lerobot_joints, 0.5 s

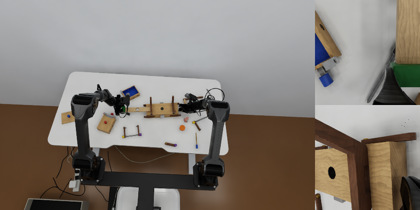R joints -2 142 -78 69 41 -60, 431 -187 49, 21 60 -77, 1 -79 -61, 0. L joints -4 129 -70 -33 34 110, 398 207 73, 2 -27 -96, -100 -9 1, 44. Camera -146 -27 1200, 47 0 -89, 5 -100 2
{"right_j1.pos": -1.8, "right_j2.pos": 141.6, "right_j3.pos": -78.0, "right_j4.pos": 69.4, "right_j5.pos": 41.1, "right_j6.pos": -59.8, "right_grip.pos": 0, "left_j1.pos": -3.9, "left_j2.pos": 128.7, "left_j3.pos": -70.5, "left_j4.pos": -33.5, "left_j5.pos": 33.9, "left_j6.pos": 110.2, "left_grip.pos": 44}

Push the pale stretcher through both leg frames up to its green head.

{"right_j1.pos": -1.8, "right_j2.pos": 141.6, "right_j3.pos": -77.9, "right_j4.pos": 69.4, "right_j5.pos": 41.1, "right_j6.pos": -59.9, "right_grip.pos": 0, "left_j1.pos": -7.2, "left_j2.pos": 129.2, "left_j3.pos": -71.7, "left_j4.pos": -32.7, "left_j5.pos": 33.1, "left_j6.pos": 105.4, "left_grip.pos": 0}
